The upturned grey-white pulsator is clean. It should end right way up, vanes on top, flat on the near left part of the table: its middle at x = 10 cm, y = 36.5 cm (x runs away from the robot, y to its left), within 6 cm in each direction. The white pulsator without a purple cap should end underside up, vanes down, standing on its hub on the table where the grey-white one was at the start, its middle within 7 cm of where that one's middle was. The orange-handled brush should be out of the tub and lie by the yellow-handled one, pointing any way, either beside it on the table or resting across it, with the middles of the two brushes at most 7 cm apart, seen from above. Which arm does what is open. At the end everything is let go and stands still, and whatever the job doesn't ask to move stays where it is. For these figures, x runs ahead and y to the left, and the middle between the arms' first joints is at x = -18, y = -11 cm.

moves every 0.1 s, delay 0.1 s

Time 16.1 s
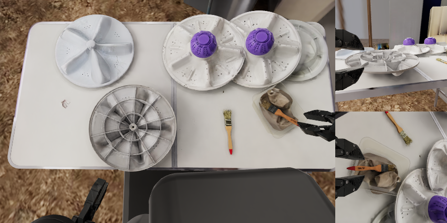C579 R612695282464588530565500576034e625622178 L451697232534527590495596474038e397602172

L501503491500503503500
L500503491500502503500
L500502494
L500501497
L500501498
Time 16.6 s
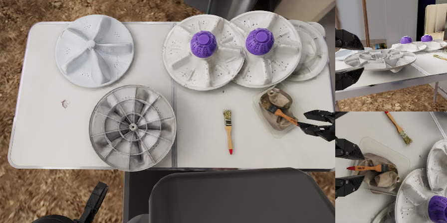C579 R612695282464588530565500576034e625622178 L451698230535527590490596475038e398603172

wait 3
R497506502 L504509507505500499500
R494513503 L508518516510500496500
R492516504 L510522527512500495500
R492517505 L510522531512500496500
R495511504 L507514522509500497500
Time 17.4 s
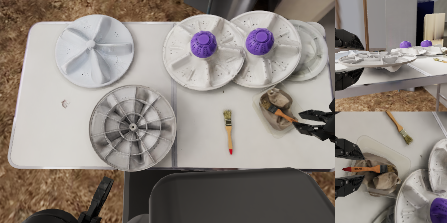C579 R610700283464588530565500576034e624623179 L454704235537514592495599486038e404613170

R495511504 L508508523504500498500
R494514506 L511505526502500499500
R495511504 L509501521
R496508503 L508500518
R497507503 L508501518
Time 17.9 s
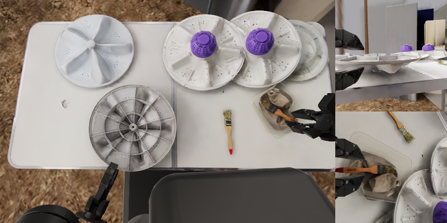C579 R607706285464588530565501576034e624626182 L458708246536508593497600493038e409623172

R496508503 L508499519
R497506502 L506499515
R498505502 L506500512500500500495
R499505502 L505500510500500500495
R499504502 L504499509
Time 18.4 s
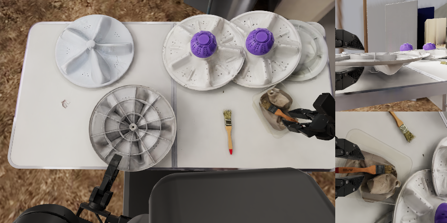C579 R606709286464588530565501576034e623627183 L460709252536508593497600492037e410625174

R498504501 L504499509
R498503501 L504499509
R498504501 L504499509
R499503502 L503499507
R500502501500500500466 L502499504501500500466
